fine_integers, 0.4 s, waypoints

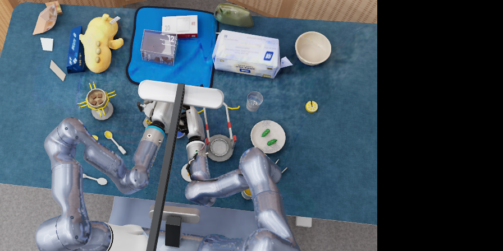R 423 79 110, 24 97 3, 96 -24 -14, 15, tips -14 103 112, -32 120 135, -27 82 75, -44 82 67, -61 88 57. L 433 109 137, 16 18 -97, 83 -56 4, 15, tips 29 97 108, 58 118 132, 54 83 87, 90 89 99, 80 91 59. Camera -82 -48 1505, 32 3 -95, 11 -99 0
42253,7909,10985,-14138,-9498,-12972,1466,-1426,10328,11208,-3228,11975,13525,-2704,8173,7455,-4411,8244,6748,-6053,8794,5667,43307,10892,13665,-26823,-14273,-3531,1495,2877,9668,10835,5835,11781,13214,5421,8282,8671,9008,8908,9943,8029,9079,5889

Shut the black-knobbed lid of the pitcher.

42158,7926,10825,-14172,-9502,-12877,0,-1442,10292,11273,-3228,12002,13533,-2703,8174,7453,-4411,8244,6747,-6053,8794,5667,42989,10454,12890,-26098,-13744,-4523,0,2893,9654,10866,5835,11778,13213,5417,8281,8666,9008,8907,9943,8027,9078,5886
